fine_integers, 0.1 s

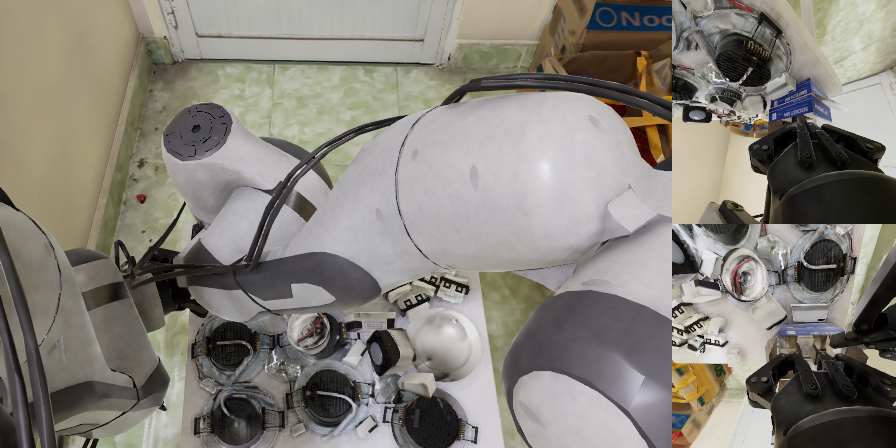R 492 135 67, 11 0 -99, -1 100 0, 21. L 463 178 81, 58 -52 -63, 66 75 0, 0. Camera 111 -4 848, 49 1 -87, 2 -100 0
49192,13479,6700,-189,30360,-38,2144,46327,17786,8117,8030,21307,-3865,5

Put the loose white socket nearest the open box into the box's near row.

49190,13484,6675,-184,30356,-41,19,45852,18030,7538,8093,21470,-3757,0
